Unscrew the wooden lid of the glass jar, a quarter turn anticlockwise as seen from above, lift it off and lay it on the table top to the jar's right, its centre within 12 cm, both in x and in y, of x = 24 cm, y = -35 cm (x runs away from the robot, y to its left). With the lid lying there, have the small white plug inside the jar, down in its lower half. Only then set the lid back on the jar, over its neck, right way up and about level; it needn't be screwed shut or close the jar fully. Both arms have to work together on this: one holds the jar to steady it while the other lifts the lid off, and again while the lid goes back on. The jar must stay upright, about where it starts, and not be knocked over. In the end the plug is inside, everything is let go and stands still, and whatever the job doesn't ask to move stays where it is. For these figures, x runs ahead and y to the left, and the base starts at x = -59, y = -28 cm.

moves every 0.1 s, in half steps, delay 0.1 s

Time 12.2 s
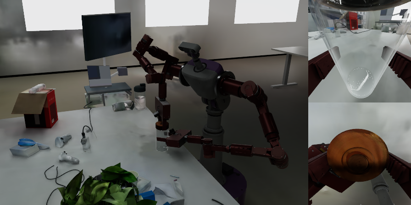C520 R513688649500600500473500596079e477588728 L511703650417518553554500584076e654687565 E500540

R500500500500500500485
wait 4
R500500500500492500490
R500500500500484500490
R500500500500468500490
R500500500500454500490
R500500500500440500490e481528499
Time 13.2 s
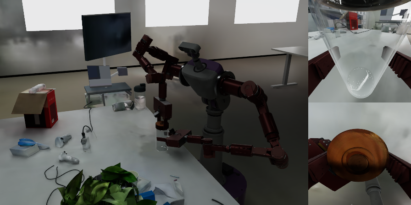C520 R513687649500600500456500590079e477589728 L511703650417518553554500584076e654687565 E500540

R500500500500430500490e480532498
R500500500500426500490
R501500498500424500490
R501500498500424500490
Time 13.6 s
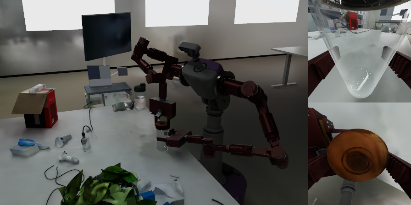C520 R513687649499600500416499554079e474593728 L511703650417518553554500584076e654687565 E500540

R500500500500426500490
R500500500500426500490
R500500500500426500490e487526498
R500500500500436500490e487526498
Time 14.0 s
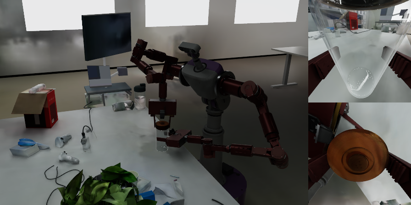C520 R513687649499600500400499498079e472596728 L511703650417518553554500584076e654687565 E500540

R500500500501448498490
R500500500501466498490
R503500500500480500490
R500488500500490500490
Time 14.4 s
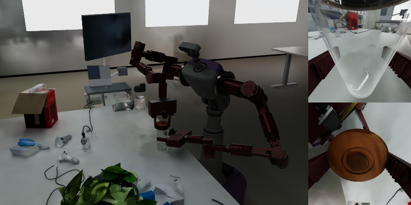C520 R513687649499600500407500464079e470600728 L511703650417518553554500584076e654687565 E500540

R500478500
R500466500
R500456500
R500460500
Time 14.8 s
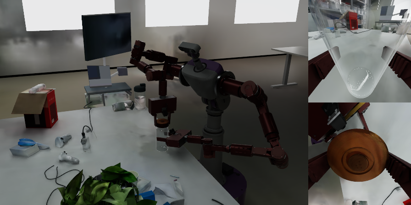C520 R513682649500600501408500462079e471598728 L511703650417518553554500584076e654687565 E500540

R500468500
R500484500
R500496500e496508499
Re496510499
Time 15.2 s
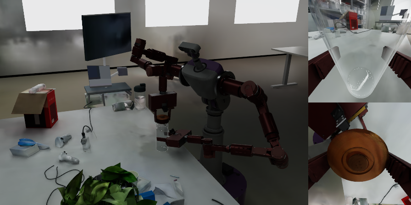C520 R513677649500600500408500462079e471596729 L511703650417518553554500584076e654687565 E500540

hold
hold
hold
R491500509500504500490
R481500519
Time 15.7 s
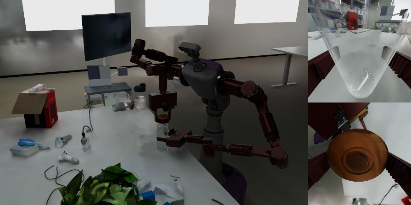C520 R513676649500600500408500462079e470596730 L511703650417518553554500584076e654687565 E500540

R459500542500510500490
R443500562500516500490
R424498578500520500490
R415498586499522502490
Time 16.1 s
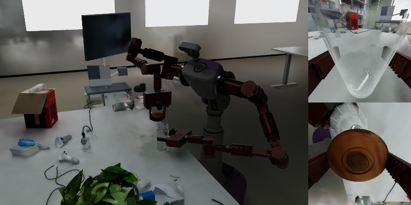C520 R503677660500600501405500470079e463595739 L511703650417518553554500584076e655687565 E500540

R415500586499522502490
R414502591500522500490
R414512591498524499490
R415522589498526499490
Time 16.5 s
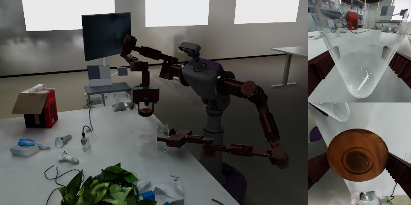C520 R486677678499600501401499486079e452594761 L511703650417518553554500584076e655687565 E500540

R419536584500526500490
R423548582500526500490
R426564577500528500490
R431576574500528500490
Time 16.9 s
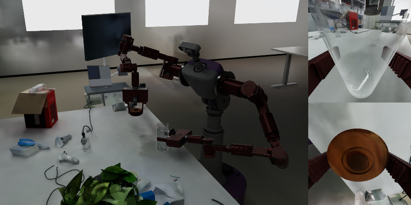C520 R469685696499600500400499506079e445596782 L511703650417518553554500584076e655687565 E500540

R438584568500528500490
R441590564500528500490e491528560
R444588560501526498490e494526552
R444588560501526498490
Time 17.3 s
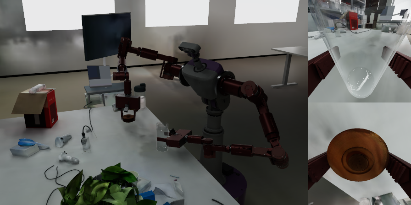C520 R456703710500600500404499526079e442603796 L511703650417518553554500584076e655687565 E500540

R456572550500522500490
R466558540500516500490
R482544521500510500490
R493534510
